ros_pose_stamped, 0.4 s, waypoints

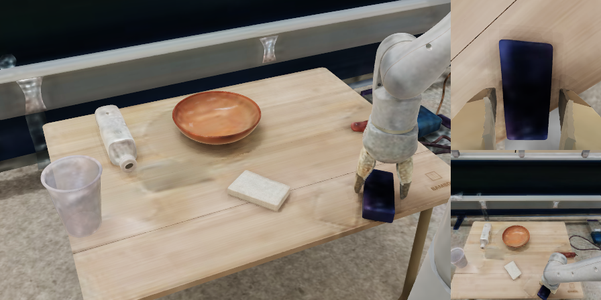R 348 -140 25, 0 0 -100, -62 -79 0, 80. Camera -232 442 665, 75 -33 -58, -40 -92 0
pose: {position: {x: 0.3484, y: -0.1405, z: 0.0246}, orientation: {x: -0.945, y: 0.327, z: 0.001, w: 0.002}}
gripper: {position: 0.0796}

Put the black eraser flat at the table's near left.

pose: {position: {x: 0.3484, y: -0.1409, z: 0.0226}, orientation: {x: -0.946, y: 0.325, z: 0.000, w: 0.001}}
gripper: {position: 0.0574}
